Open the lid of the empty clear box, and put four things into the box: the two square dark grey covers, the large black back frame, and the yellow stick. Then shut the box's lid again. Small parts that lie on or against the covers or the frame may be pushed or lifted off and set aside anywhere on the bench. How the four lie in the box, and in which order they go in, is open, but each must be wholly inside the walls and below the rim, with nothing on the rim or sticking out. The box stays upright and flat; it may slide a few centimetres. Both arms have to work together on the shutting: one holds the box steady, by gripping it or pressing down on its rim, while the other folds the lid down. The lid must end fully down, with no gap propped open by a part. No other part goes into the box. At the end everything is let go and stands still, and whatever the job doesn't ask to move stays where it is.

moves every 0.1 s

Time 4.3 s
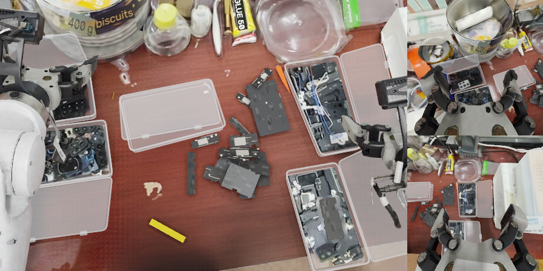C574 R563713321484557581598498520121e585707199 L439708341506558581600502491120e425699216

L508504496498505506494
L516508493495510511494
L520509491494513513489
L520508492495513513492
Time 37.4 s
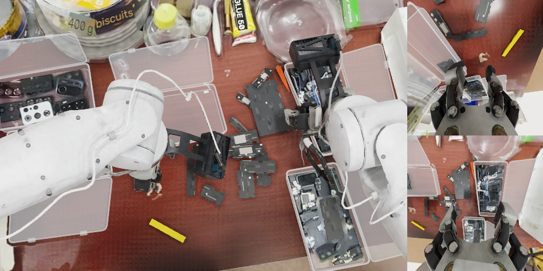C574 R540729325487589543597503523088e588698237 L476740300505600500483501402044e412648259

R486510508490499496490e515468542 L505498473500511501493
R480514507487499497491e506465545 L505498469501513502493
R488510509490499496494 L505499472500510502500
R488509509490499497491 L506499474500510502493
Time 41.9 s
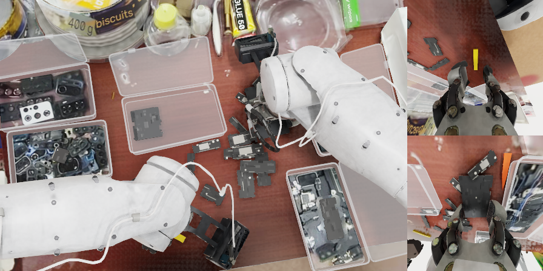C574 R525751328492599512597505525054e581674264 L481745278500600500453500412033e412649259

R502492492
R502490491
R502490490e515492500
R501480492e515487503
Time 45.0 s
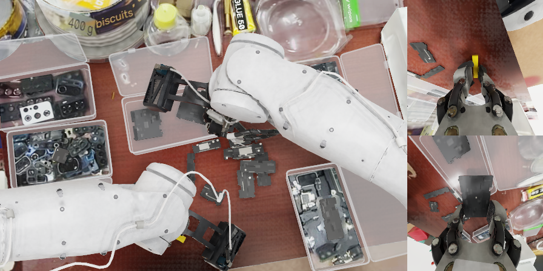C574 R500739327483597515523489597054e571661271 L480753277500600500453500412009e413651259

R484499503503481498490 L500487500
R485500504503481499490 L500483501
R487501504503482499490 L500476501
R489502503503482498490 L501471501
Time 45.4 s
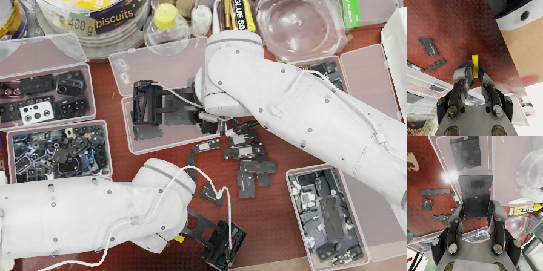C574 R495738328481597514498486599054e566659272 L480747277500600499453499412009e412648259

R493501502502489499490 L501480502
R492507502502493499490 L501492502
R490513503502492499490
R491511500500494499490
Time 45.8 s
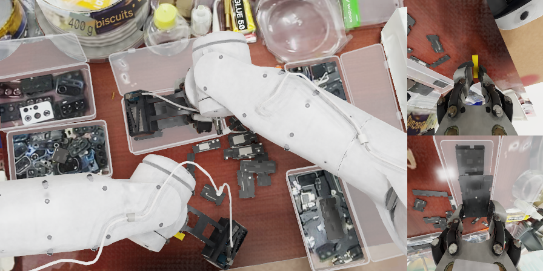C574 R490741329480597514482482597054e561659271 L480742277500600500453500412009e411646259

R497512499
R500513500
R500514499
R500511499
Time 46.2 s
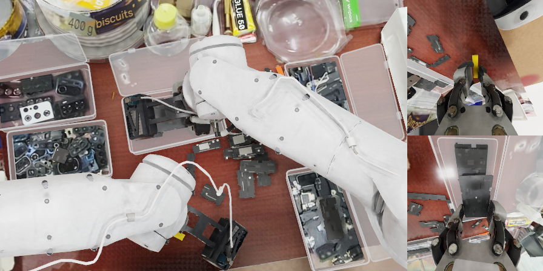C574 R490745330480597514482483597054e558660271 L480742277500600500453500412009e411646259

R500509499 Le502495502
R500509499 Le502494502
R500509499
R500509498
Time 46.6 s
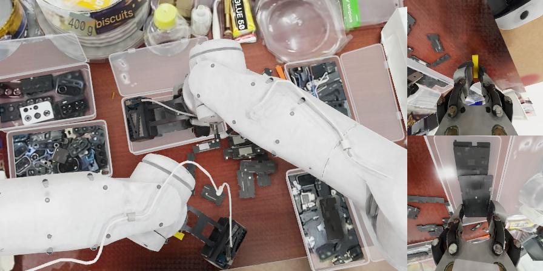C574 R490748330480597514482483597054e557661270 L480742278500600500453500412009e411644260

R500507499
R500504499500500500514
R500502499500500500509
R500501499500500500506
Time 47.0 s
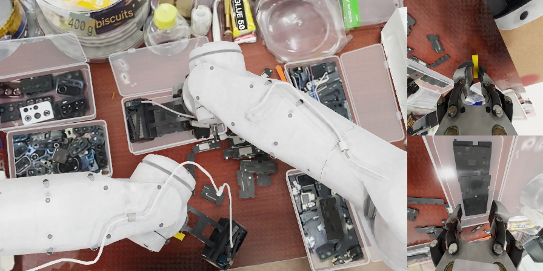C574 R490749330480597514482483597063e557662270 L480742277500600500453500412009e411644260

hold
hold
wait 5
R503485501500501501500
R505471503
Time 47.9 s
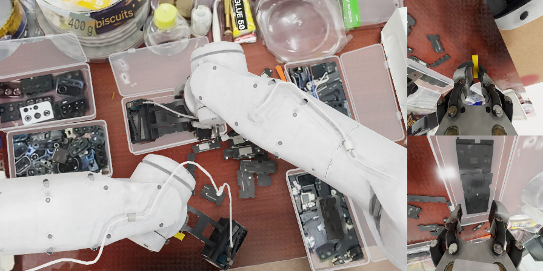C574 R491747329480597513482483597063e559661270 L480742277500600500453500412009e411644260

R504467506500501502500
R506476507498506507500
R511483508495510512500
R519486511494512513494
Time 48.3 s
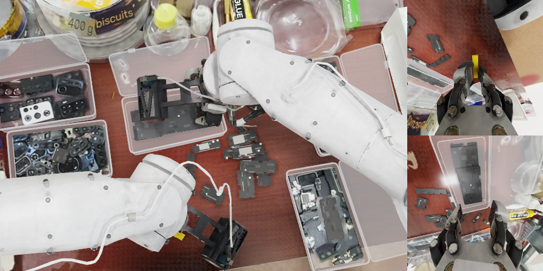C574 R494738331473596512491485599063e567658272 L480742277500600500453500412009e411644260

R519486512495513514494
R516489510496511512494 L499499515500497500492
R515491508496509510500 L497497530500493500492
R512491506496508509500 L496496538501491500492
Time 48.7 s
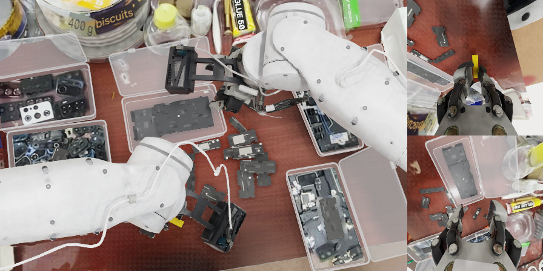C574 R501734336458590511510493599056e578659271 L479741284500600499458500409009e413644261

R512492508496509509500 L496496538501491500492
R511492508496509510500 L496496538501491500492
R511492508496508510500 L496496537501491501492
R512493508497508509495 L496496537500492501492
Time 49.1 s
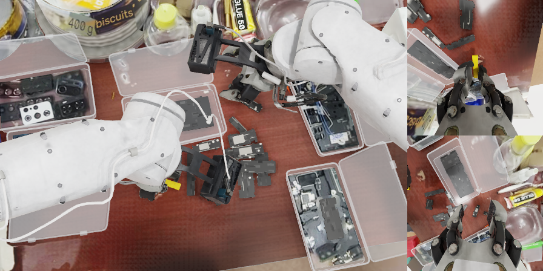C574 R506731339448585511522501598055e584661269 L478740298500600500469500405009e416643263

R510494509497509509495 L496496538501492500492
R510495508496508509500 L495496538501491500492
R508497510496508509494 L496496536500491500492
R509498514496509509494 L496496538500491500492
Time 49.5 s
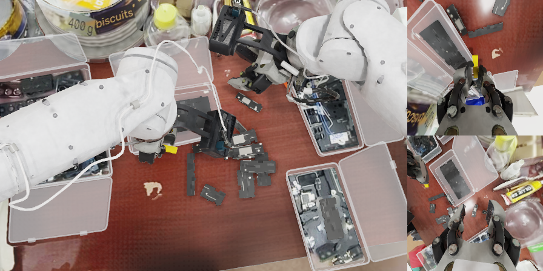C574 R509729342439578513532509594048e587662268 L476739313500600500481500402009e422644265

R508499513496509509500 L496497537501491500492
R507500514496509510494 L496506530501492500492
R506501513496509509495 L497513521500494500492e521505504
R505502512497508508500 L497515516500496501492e520505504
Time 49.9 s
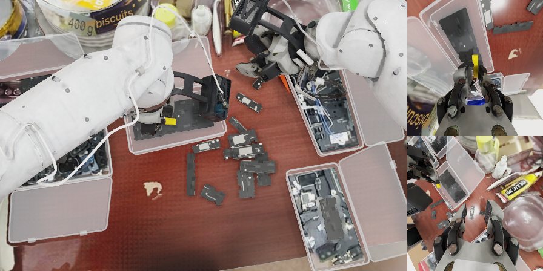C574 R512729348432571517542519589041e587664267 L475741324501600500491500400009e430645267

R501500507498504505500 L496508511
R500500503 L497509504
R498498501 L498512500
R498498501 L498512499
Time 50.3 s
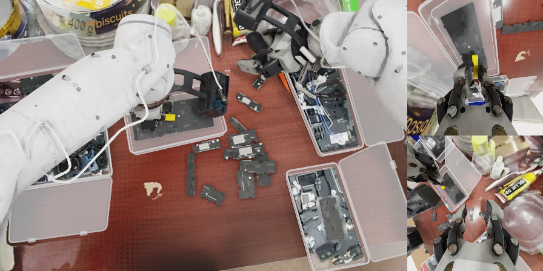C574 R513730349430570518543521587041e586665267 L475745326500600501492501400009e433647268

R499498501 L498510499
R499498501 L498509499
L499509499e507499501
L499509500e507498501
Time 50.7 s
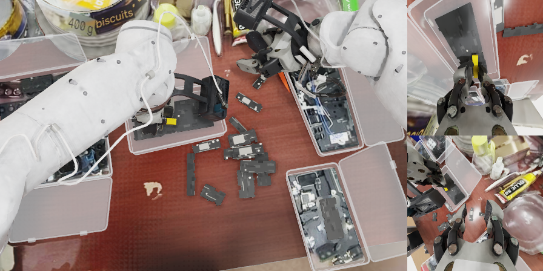C574 R512730349430569518543522587041e586665267 L475748325500600500492500400009e435648268

L497506502
L497503501500500500514
L498502500500500500513
L498501500500500501510
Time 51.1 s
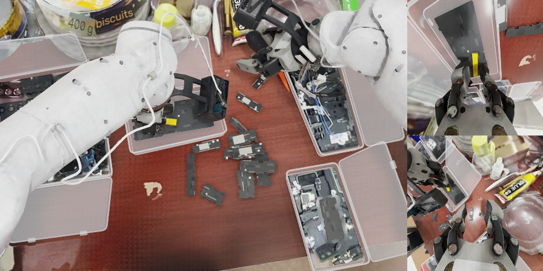C574 R512729349430569518543522587041e586665267 L475749326500600501492501400019e436648268

L498501500
L498501499
L498501499
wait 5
R497502500498505506500 L500485497501500499500
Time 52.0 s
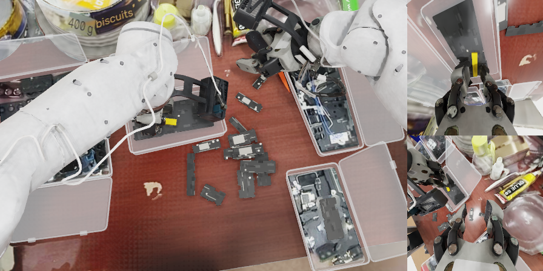C574 R512729349429568518544523587041e586665267 L474749325499600501492501400020e435647268

R495503499496510511500 L501471494502500498500
R498507496496508508500 L502473498503500498500
R497506496496508508500 L503485498508500494500
R494504498495511512500 L503493496512500490500
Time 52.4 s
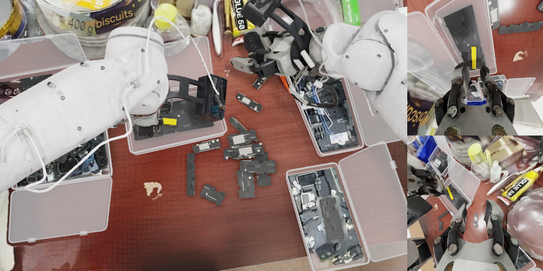C574 R510730349423558525552534579041e589670264 L474741324505599510493510401020e425642266

R494508496494512514500 L502494493514501489495
R494509495494513514500 L504495491514501489495
R494508495494513513500 L504495489514501489493
R494507495494512513500 L503497488514500489500
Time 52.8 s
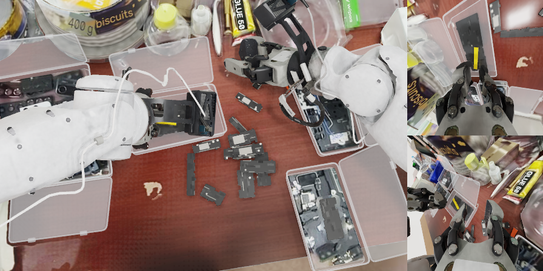C574 R507731349419547535556549566041e591676260 L475739323518594529495531405015e411641260

R486509499495510511500 L503498487513500490495
R479512502496507508500 L503499487512501490500
R482509500497503505500 L503499490507501494500
R494505499 L501500491508500494500
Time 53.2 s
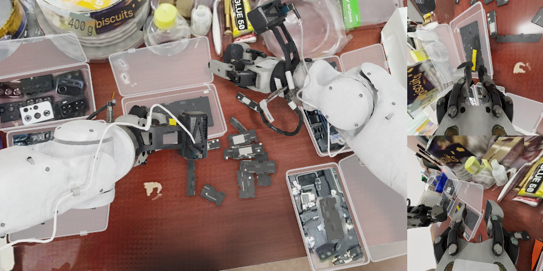C574 R501734349417539541556560557041e586680258 L476738320529583547501549413011e401643253

R501502500 L503497494513500491500
L501501488513500489500
L501501488513500490500
L501502489513500490495
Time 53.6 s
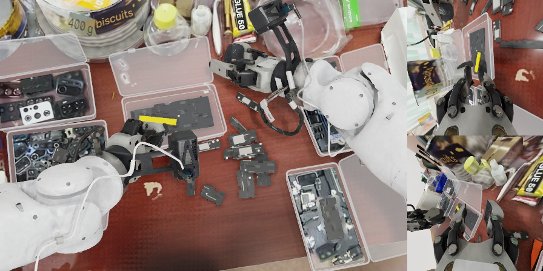C574 R501735349417539541556560557041e586680258 L477736318540566563509566425009e395647246

L502502491513501490495e490519483
L500507491508501494492e495517488
L499511493503499497500
L501508497
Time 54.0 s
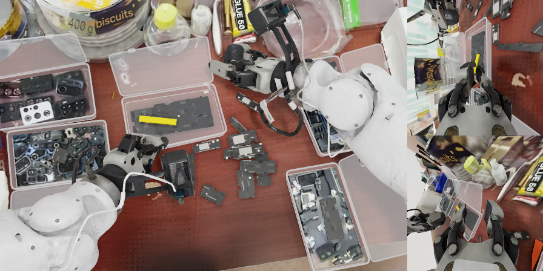C574 R501735349417539541556560557041e586680258 L477739315544556570515572433000e394653242

L502508496501501498500
L502507497502501498500
L500508497
L502507496502500499500
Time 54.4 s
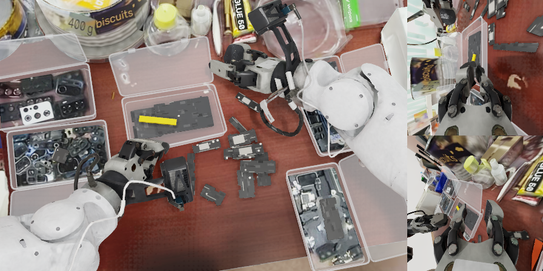C574 R501735349417539541556560557041e586680258 L477741314545554571516574434000e394655242

L501503498
L501502498
hold
hold
L501502501
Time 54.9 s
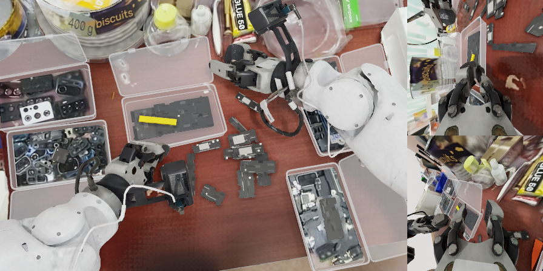C574 R501735349417539541556560557041e586680258 L477742314546553572516574435000e395656242

L502506501
L502510500
L502510500
L501507500
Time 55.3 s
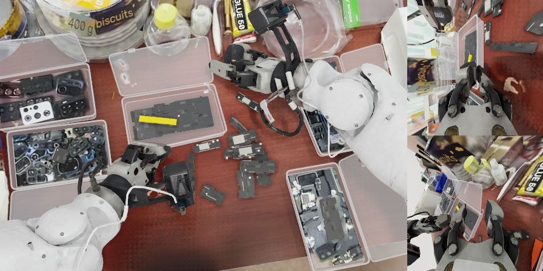C574 R501735349417539541556560557041e586680258 L478745314546553572516574435000e396658243

L501504500
L501503500
L500504500
L499504499
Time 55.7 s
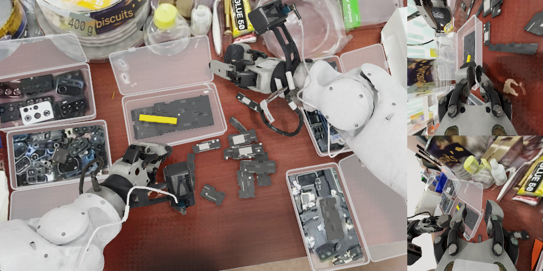C574 R501735349417539541556560557041e586680258 L478746314546552572516575435000e397658243

L499503499
L499503499
L499503499
L499503499
L499503499
L499503499
L499504498
R490506506 L499504498
R481511511501500499500 L499503498
R475512511501499498500 L499503498
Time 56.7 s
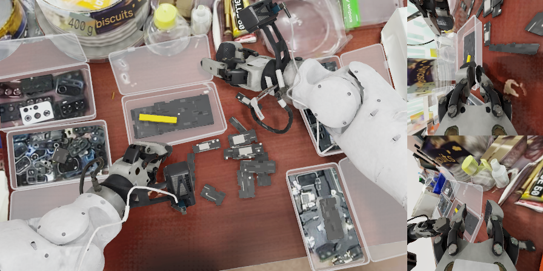C574 R496738351417539541556559557041e579680260 L478746314546552572516575436000e397659243

R477512511502499497500 L499503498
R487506505508496494500 L499504498
R495499498514493492500 L499504498
R501496493516492492500 L499503498
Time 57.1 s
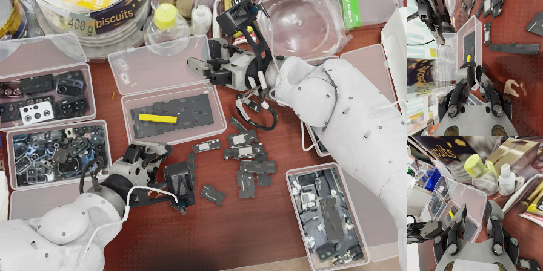C574 R492739352418540541557546568041e573679262 L478746314546552572516575436000e397659243

R501495490515492492500 L499502498
R501496488515491491500 L499502498
R500496486516491491500 L499502498
R502497487516491491500 L499502498
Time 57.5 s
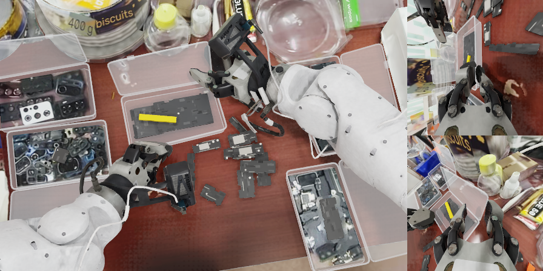C574 R493738348418540541552522583041e581678261 L478746314546552572516575436000e397659243

R502498487515490491500 L499502498
R503499490514491491500 L499502498
R503499491514491491500e511499497 L499502498
R503500491514490490500e509499498 L499502498
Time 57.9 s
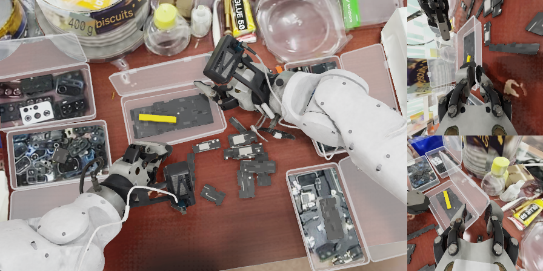C574 R494738344418542539541497591041e587677260 L478746314546552572516575436000e397659243

R503501492514490491500 L499502498
R504501493514489491495 L499503498
R505500494513489490495 L499503498
R504499496513490490495 L499503498
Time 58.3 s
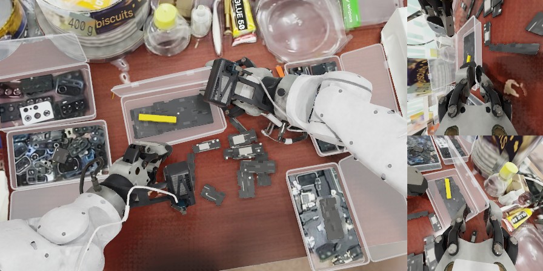C574 R496738341418545535527477593037e589675261 L478746314546552572516575436000e397659243

R503499497514489491500 L499503498
R504499498514489491500 L499503498
R505499499514489491500 L499503498
R504499499514489491494 L499503498
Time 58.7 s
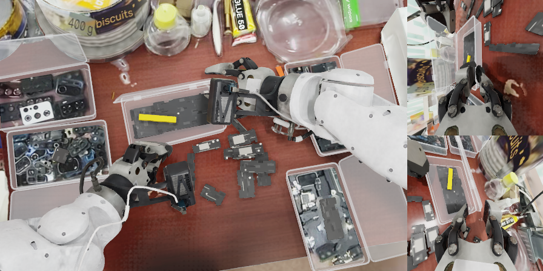C574 R497738340419549532506453588034e591671262 L478746314546552572516575436000e397659243

R503499498514489491494 L499503498
R503499497514490492495 L499503498
R503500497515490493500 L499503498
R502501496516490493500 L499503498
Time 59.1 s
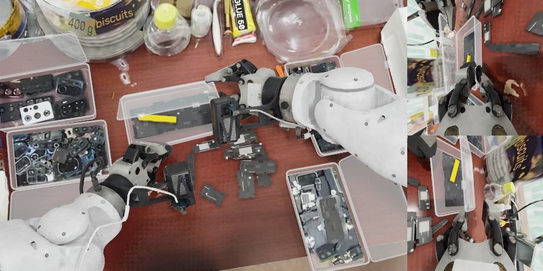C574 R498738339419550531488435575029e592669263 L478746314546552572516575436000e397659243

R502502496516490493500 L499503498
R503505493513491494500 L499503498
R506509491512492495500 L499503498
R511507493508494496500e509503495 L499503498
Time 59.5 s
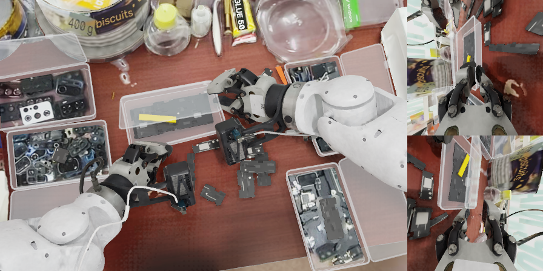C574 R500740336419550531475424559028e594668263 L478746314546552572516575436000e397659243

R514504497504497497500 L499503498
R513500501 L499503498
R509499502 L499503498
R508498502 L499503498
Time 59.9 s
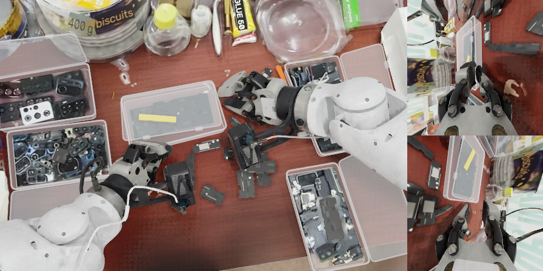C574 R504740336419551530473423557028e597668262 L478746314546552572516575436000e397659243

R508498503 L499503498
R508497504 L499503498
R507497504 L499503498
R507498504 L499502498
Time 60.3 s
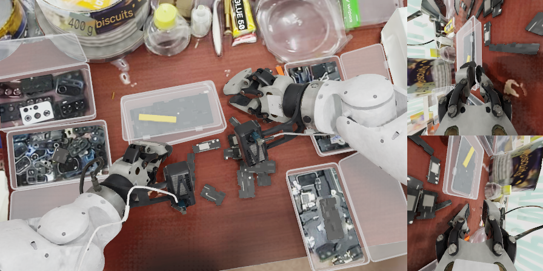C574 R506739337419551530473423557028e598667262 L478746314546552572516575436000e397659243

R505499503 L499502498
R503500502 L499502498
R502500501 L499502498
L499502498
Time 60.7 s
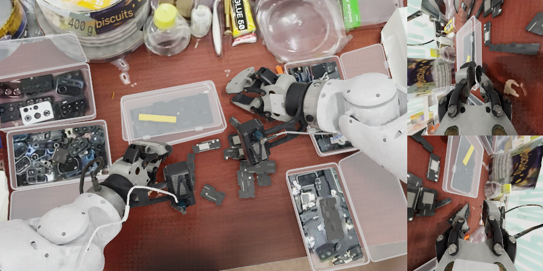C574 R507739337419551531473423557028e599667261 L478746314546552572516575436000e397659243

L499502498
L499502498
L499502498
L499502498
R508488500501499500504 L499498498
R516475500 L499494498
R520470501 L499491499
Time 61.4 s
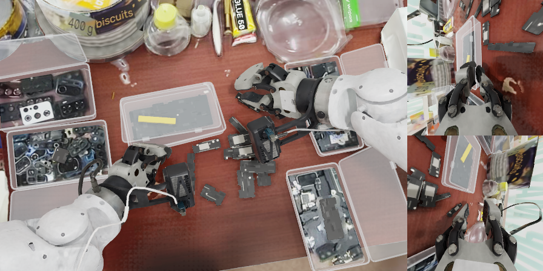C574 R511735337420551530472423557031e602664261 L478746313546553571516574435000e396658243

R522464501500501500509 L499477493500500500518
R525458500500501500509 L497466486500500500518
R516470502501500501506 L499467487501501499536
R505488501 L500476491501501499525
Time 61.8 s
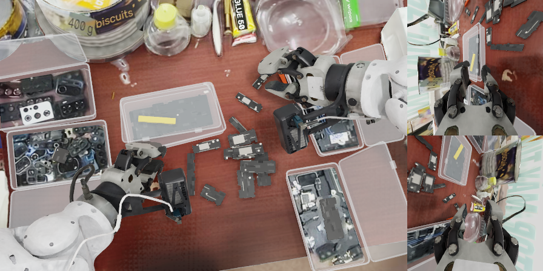C574 R519721338420551531472422556040e611657257 L477737309546554571516574434024e391652239

R498499498 L499483493501500500515
R499500499 L499486495
L500488496
L500489498
